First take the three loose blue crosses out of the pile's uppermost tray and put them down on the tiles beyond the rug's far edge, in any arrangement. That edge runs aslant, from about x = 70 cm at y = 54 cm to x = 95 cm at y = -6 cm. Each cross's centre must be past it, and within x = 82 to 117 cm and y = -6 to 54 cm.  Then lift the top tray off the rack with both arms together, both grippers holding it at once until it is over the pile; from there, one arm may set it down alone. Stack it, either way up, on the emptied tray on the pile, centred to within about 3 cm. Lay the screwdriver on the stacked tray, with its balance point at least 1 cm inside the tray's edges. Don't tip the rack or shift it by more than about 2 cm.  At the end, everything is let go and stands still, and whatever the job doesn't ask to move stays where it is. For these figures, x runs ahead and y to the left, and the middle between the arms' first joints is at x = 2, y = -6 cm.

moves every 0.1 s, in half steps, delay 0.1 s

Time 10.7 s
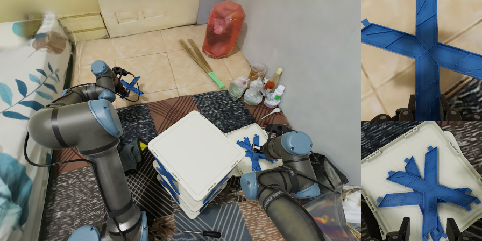C555 R593703346509593537597500476048 L411722454511593536596500470030

R504540498 L462584521500480500490
R502516500 L486560505
R502508498 L494544500
L498526498
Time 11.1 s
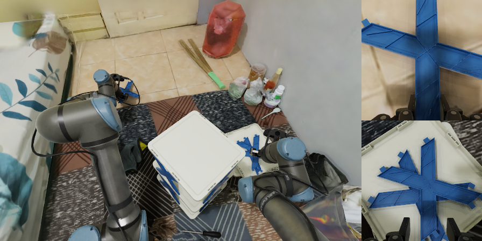C555 R593709345510593536596500473048 L404735458506593537599500483030

L500518500
L500508500500500500518
L500504500500500500518
L500502500500500500518
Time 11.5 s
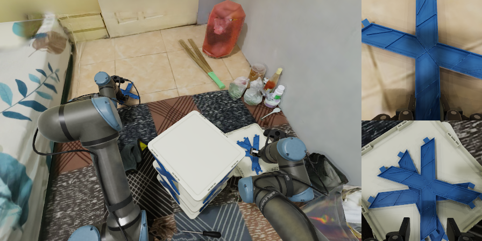C555 R593709345510593536596500473048 L404738458506593537599500483037

L500502500500500500511
hold
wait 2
R500518500
R502536500
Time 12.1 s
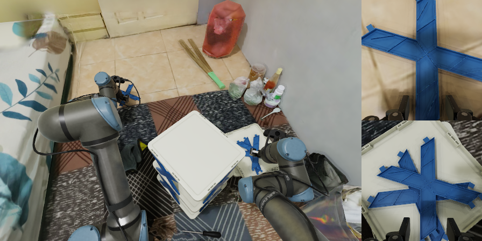C555 R594709345510593536596500473048 L404738458506593537599500483048

R502560500
R504570500500502500500
R502568500
R502558500
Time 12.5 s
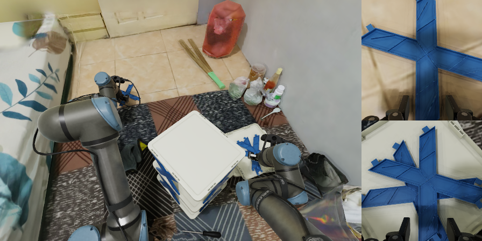C555 R594720345510593536596500473048 L404738458506593537599500483048

R502538500
R502528500
R500514502
R500512502
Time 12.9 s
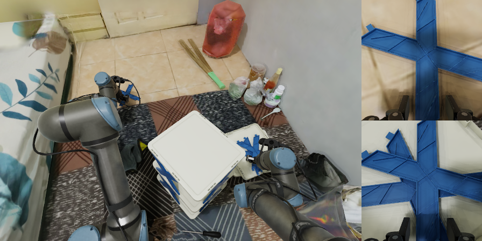C555 R594727345510593536596500473048 L404738458506593537599500483048

R500506502500502498460
R500502500500502498460
R500500500500500500460
R500500500500500500470
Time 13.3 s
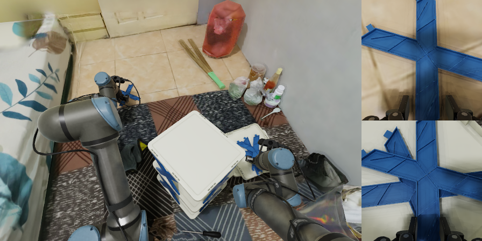C555 R594727345511593536596500472030 L404738458506593537599500483048

R500500500500500500471
R500500502500500500471
hold
hold
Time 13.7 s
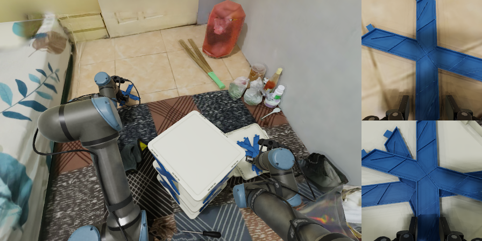C555 R594728345510593536596500472029 L404738458506593537599500483048

hold
hold
R498484500 L500480500500500500511
R498468500 L500460498500500500511
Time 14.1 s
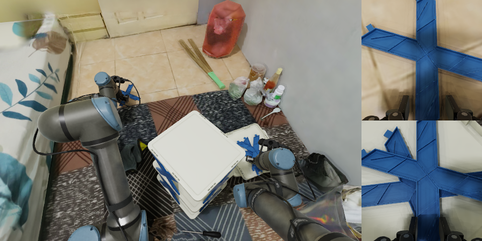C555 R594727345510593536596500472029 L404738458506593537599500483049

R498434502 L514422495500506500510
R500414504500496500490 L525398492502512500500
R497380510500474500490 L557376479502532500500
R493362517500454500490 L578370468500546500500
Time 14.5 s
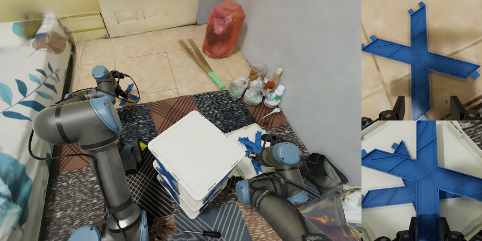C555 R594713346509593536597500476029 L408723456509593536597500476059

R479352540500434500490 L605376456500558500500
R469358559500428500490 L615384453500560500500
R445402597500422500490 L624394450502562500500
R433444618500422500490 L626398446500562500500
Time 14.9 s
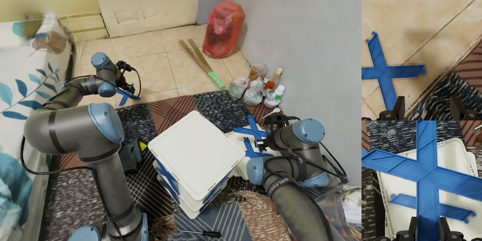C555 R590690354495593537599500514029 L426705448520593531584500446059

R420502635500422500490 L630404446502562500500
R416526633500422500490 L632406443502562500500
R412548629500422500490 L636412443502562500500
R408550626500422500490 L636414441500560500500
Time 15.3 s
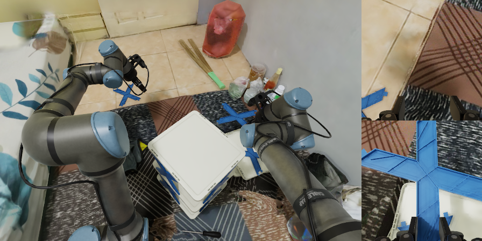C555 R576690377478593530581500559029 L449689438531593521557500418059

R401550616500424500490 L638420441500560500500
R395548613500424500490 L640426439502560500500
R387536595500428500490 L643438436502562500500
R386524581500434502490 L645448434502562500500
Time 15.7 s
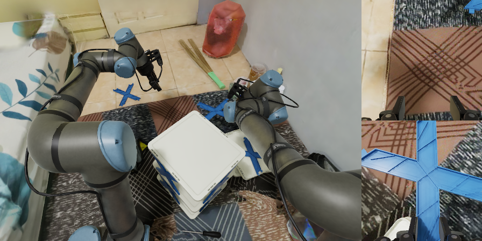C555 R558698398467593516544500590029 L474675427536593508522499402059

R398504550500454502490 L640480439500556500500
R414494531500472500490 L630514442500550500500
R443488511500490500490 L597542456500532500500
R460490505 L570552468500518500500
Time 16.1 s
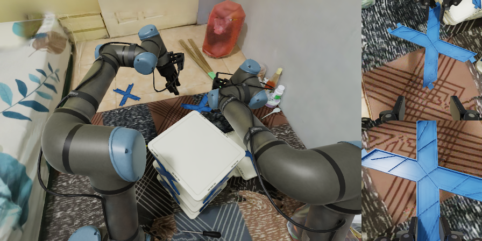C555 R539699408463593506517500599029 L501674415537593494485500401059

R484494501 L533548485
R490496501 L515538493
L502516500
L500508500
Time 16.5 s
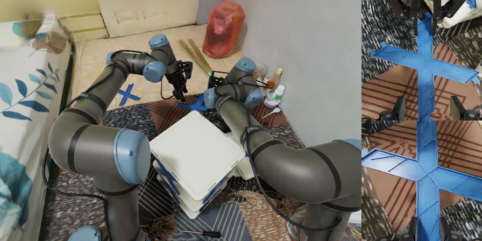C555 R537698408463593506517500599029 L505681413537593493483500401059

hold
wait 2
L500514500
L498532500
L496554500
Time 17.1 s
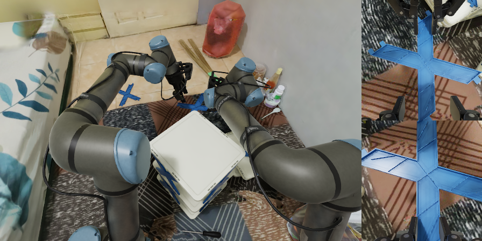C555 R537698408463593506517500599029 L505683413537593494484500401059

L496566500
L496564500
L498558500
L498540500
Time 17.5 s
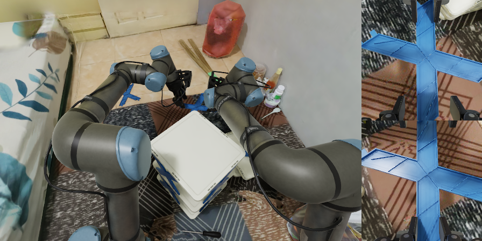C555 R537698408463593506517500599029 L505694413537593494483500401059

L500532500
L500518500
L500514500
L500506500500498500460
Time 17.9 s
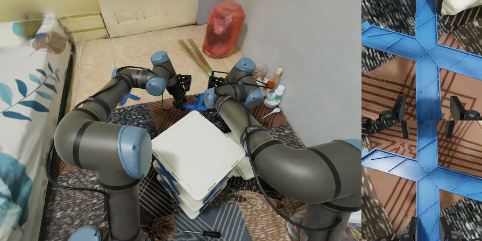C555 R537698408463593506517500599029 L505699413537593494483500401059

L500502500500498500460
L500500500500500500460
L500498500500500500460
L500498500500500498470
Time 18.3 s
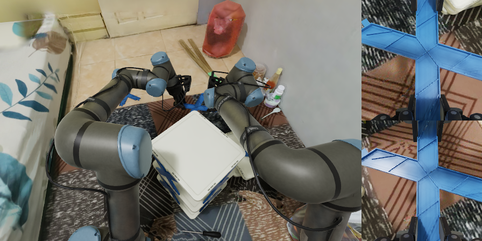C555 R537698408463593506517500599029 L505700413537593494484500401031

L500498500500500498470
L500500500500500500470
hold
hold
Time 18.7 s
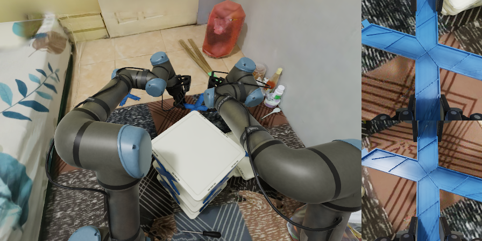C555 R537698408463593506517500599029 L505700413537593494484500401031

hold
hold
R500500500500498500519
R500500500500498500519
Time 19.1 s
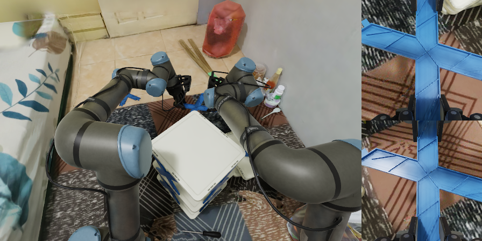C555 R537698408463593506517500599029 L505700413537593494484499401031

R506490500500498500519
R510478497500500500512
R525452490500504500500 L488500501
R537430483500508500500 L478500504
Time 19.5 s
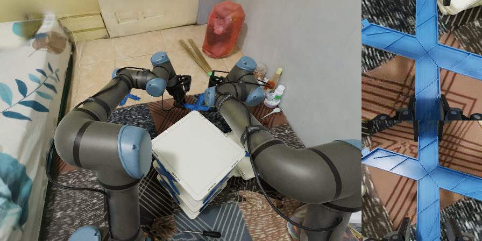C555 R538696408463593506516500599048 L504700413537593494484499401031

R565424455500526500500 L453500514
R585426431500542500500 L436502523500496500490
R602454400500558500500 L411506547500488500490
R605474387500562500500 L401512564500480500490
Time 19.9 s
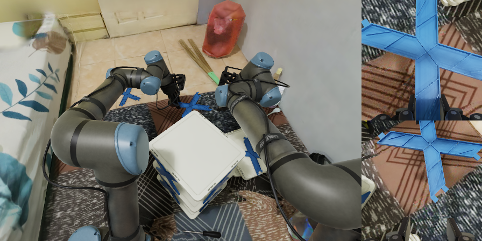C555 R549684399464593512534501594048 L496700416537593494486499401031

R606504373500566500500 L397522592500476500490
R606512373500566498500 L400530608500474500490
R604526373500566498500 L409536624500472500490
R602530374500566500500 L414540625500470500490
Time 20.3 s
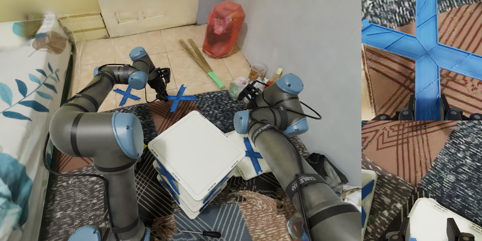C555 R568684377473593525569500573048 L478703433537593500500500400031

R598544374502566500500 L422544627500470500490
R594554376502566500500 L424548628500472500490
R582574393500562500500 L430560626500472500490
R571586408500558500500 L432570624500472500490
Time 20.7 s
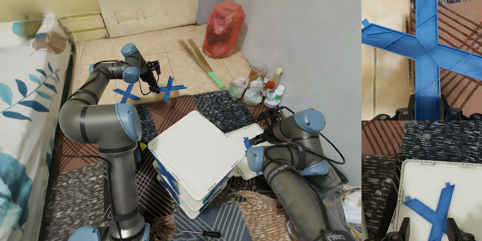C555 R586692354486593535592500538048 L464711456537593507519500402031

R547588440500538500500 L448588602500474500490
R529580462500522500500 L461598585500478500490
R511556485500508500500 L480592548500486500490
R505542492 L488578527500494500490
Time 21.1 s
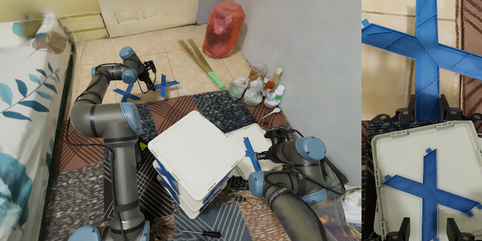C555 R594707344494593537599500516048 L455726474535593512533500406031

R502518498 L496554506
R502510498 L498544502
L500524502
L500520500
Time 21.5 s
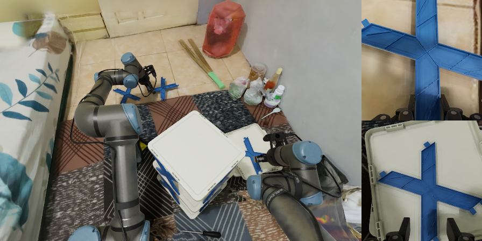C555 R594711343494593537599500515048 L454736476535593513535500406031

L500512498500500500518
L500506500500500500518
L500504498498500500518
L500500500500500500511
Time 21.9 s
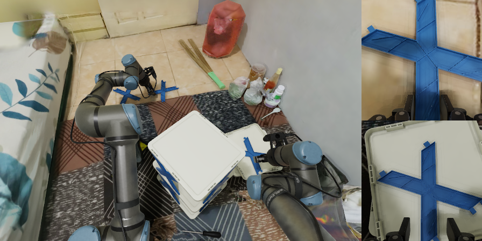C555 R594711343494593537599500515048 L454736476535593513535500406049

L500504498
L500504500
L500496502
hold
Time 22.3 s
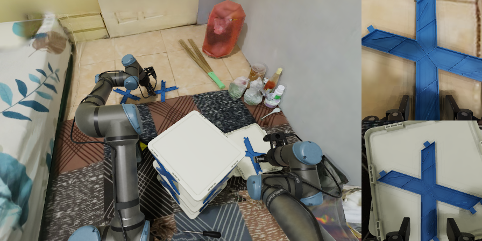C555 R594711343494593537599500515048 L454737476535593513535500406048

hold
hold
R502518500
R504536500
R504560500
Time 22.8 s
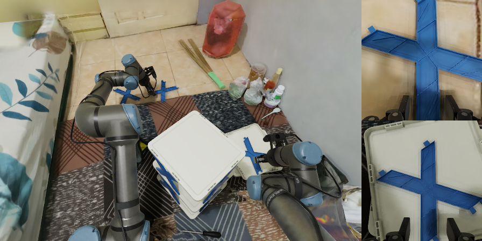C555 R595712343494593537599500515048 L454737476535593513535500406048

R504570500500502500500
R502566498
R502556498
R500538500
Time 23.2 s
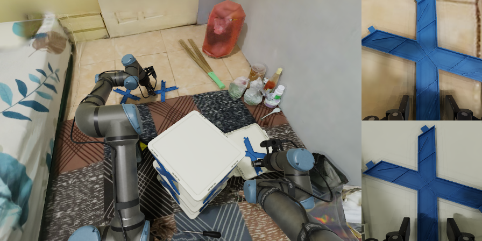C555 R595724343495593537599500514048 L454737476535593513535500406048

R500528500
R500516502
R500512500
R500506502500500500460
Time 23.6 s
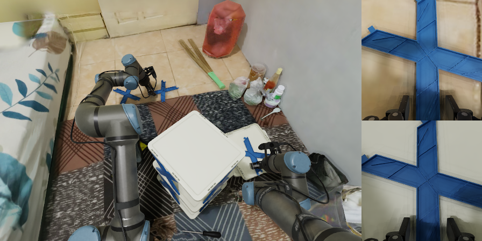C555 R595729343495593537599500514048 L454737476535593513535500406048

R500502500500500500460
R500500502500500500460
R500500502500500500470
R500500502500500500471
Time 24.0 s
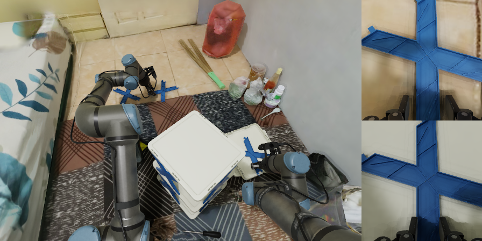C555 R595729343495593537599500514029 L454737476535593513535500406048

R500500500500500500471
R500482500 L500482500500500500511
R500466500 L500464500500500500511
R498430506 L503430490500502500510
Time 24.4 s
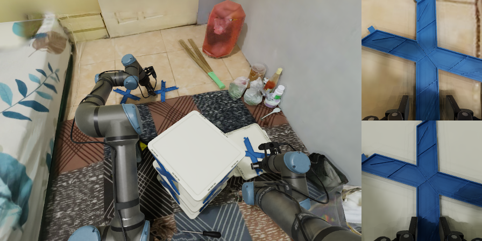C555 R595728343495593537599500514029 L454736476535593513535500406054

R497410508500496500490 L509408481
R490376527500480500490 L515382467500512500500
R485362541500464500490 L523370458500518500500
R469360571502450502490 L530358449500524500500
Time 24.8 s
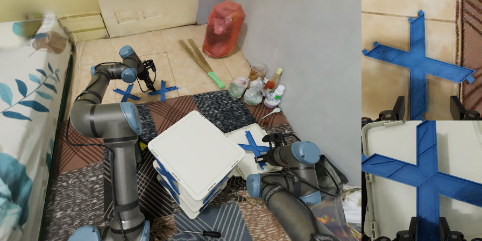C555 R594707347491593536597500525029 L456717471536593510529499404059

R457372588502446502490 L538354447500522500500
R433416616500442502490 L549360440500524500500
R422454631500442500490 L559368435502524500500
R409506638500442500490 L576384426502524500500
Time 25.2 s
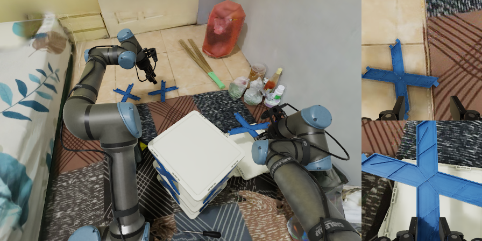C555 R584690366479593531582500557029 L464692460537593505514499401059

R408526636500444500490 L586394423502522500500
R402544632500444500490 L600414416500524500500
R402544630500442500490 L605424413500524500500
R396544627500442500490 L617446408500524500500
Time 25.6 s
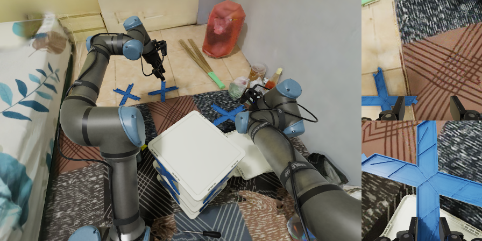C555 R569695387470593523561500579029 L479677447538593500502500400059

R394540625500442500490 L619458408500524500500
R391526613500446500490 L612494415500520500500
R392514605500450500490 L598520424500518500500
R408496580500466500490 L568548446500512500500
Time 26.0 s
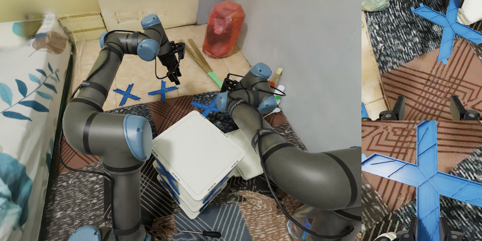C555 R548701412464593510526500597029 L502673430537593495487500401059

R423488562500478500490 L545552464500508500500
R449484536500492500490 L519544486
R464486525 L509532493
R485494509 L500512500
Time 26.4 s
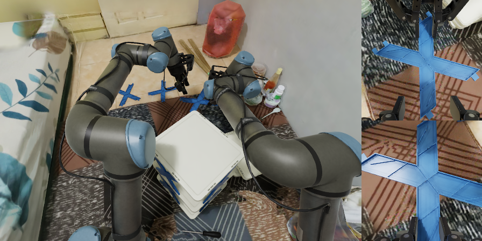C555 R538699420463593507517500599029 L507680426537593493483500401059

R492498503 L500508500
hold
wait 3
L498516500
L496534500
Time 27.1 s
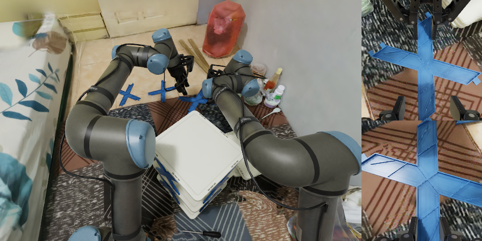C555 R537698421463593506517500599029 L507682426537593493483500401059

L496556500
L496568500500498500500
L496566500
L496560498
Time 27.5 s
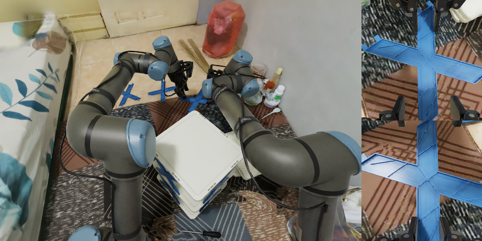C555 R537698421463593506517500599029 L507693426537593494484500401059

L498542500
L500532498
L500520500
L500516498
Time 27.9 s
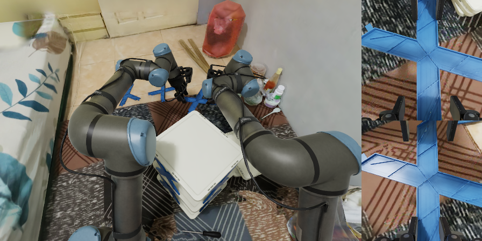C555 R537698421463593506517500599029 L507698426537593494484500401059

L500508500500500500460
L500504500500500500460
L500502500500500500460
L500502500500500500460
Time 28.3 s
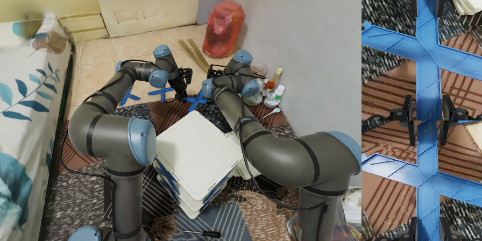C555 R537698421463593507517500599029 L507699426537593494484500401036

L498500500500500500470
L498500500500500500470
R500500500500498500519 L500500500500500500470
R500500500500498500519
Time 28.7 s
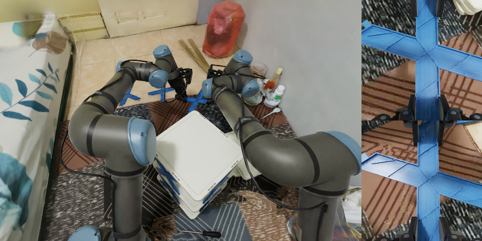C555 R537698421463593507517500599029 L507700426537593494484500401030

R502492500498500500519
R506484500498502500511
R514464499 L488500501
R522450498 L478500504
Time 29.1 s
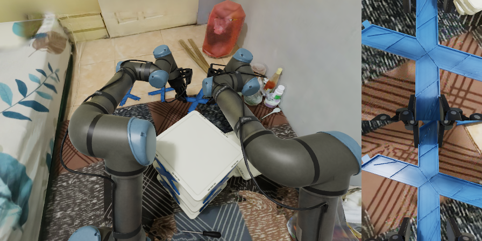C555 R537696420463593506517501599048 L506700426537593494484500401030

R524440498 L451502512500496500490
R524446498 L435498521500492500490
R518460499 L407502539500472500490
R514470499 L396504554500456500490
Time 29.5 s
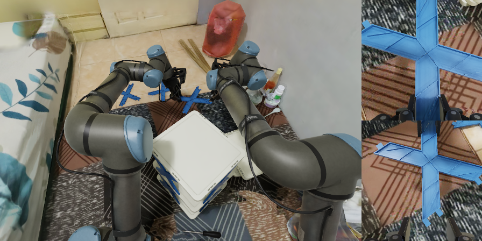C555 R541687420463593506517501599048 L497701428537593495488499401030

R506486500 L382512576500436500490
R504492500 L381516588500430500490
L382524600500426500490
L386530603500426500490
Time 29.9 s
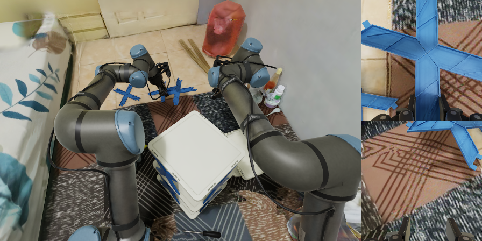C555 R542685420463593506517501599048 L477703442536593509526500404030

L390532609500426500490
L390534609500426500490
L392538609500426500490
L394542609500426500490
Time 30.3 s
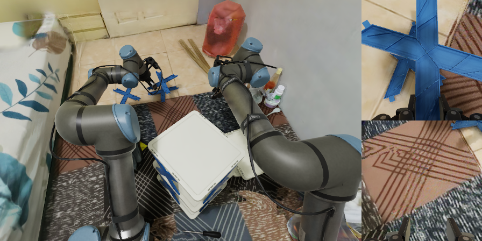C555 R542684420463593506517501599048 L456709461528593525567499426030

L400554606500426500490
L402564604500426500490
L420582585500436502490
L435592569500444500490
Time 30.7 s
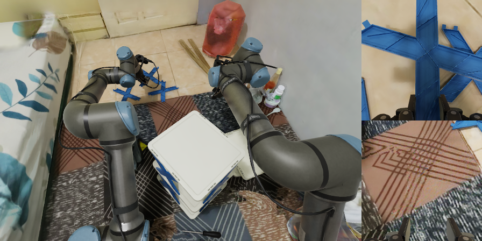C555 R542684420463593506517501599048 L438719480514593535593500464030

L465588539500468500490
L480574524502484500490
L494550506
L498538502
